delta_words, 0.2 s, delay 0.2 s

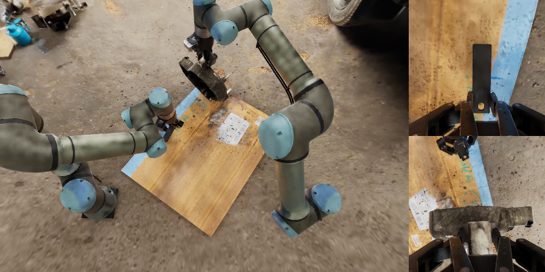R 10 789 707, 0 100 1, -63 -1 77, 49. L -144 1020 515, 4 99 13, -90 -2 43, 31. Camera 1117, 1 91 41, 100 -1 0

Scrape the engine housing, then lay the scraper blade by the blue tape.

R right 1 down 2 near 1 tipaway 0 close 38 L left 6 up 23 away 8 tipaway 5 ccw 6 tipright 3 close 30
